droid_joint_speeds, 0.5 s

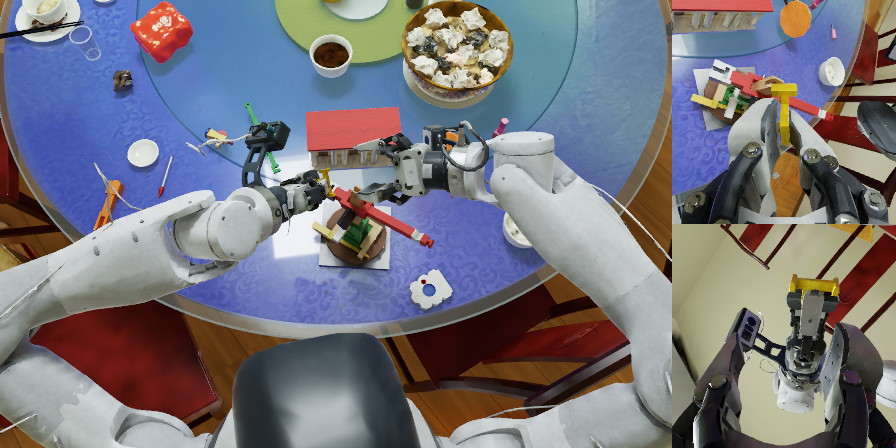R joints -118 49 129 -97 158 42 22, 438 -50 392, 22 89 -40, -76 -10 -64, 64. L joints -35 -43 9 -117 -78 44 -11, 433 10 343, 57 -55 -61, -18 -80 57, 6. Camera 58 -22 1139, 36 1 -93, 1 -100 -1

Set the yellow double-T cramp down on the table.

[0.00, 0.00, 0.00, 0.00, 0.00, 0.00, 0.00, 0.48, 0.49, 0.24, -0.01, -0.41, -0.49, -0.41, 0.78, 1.00]
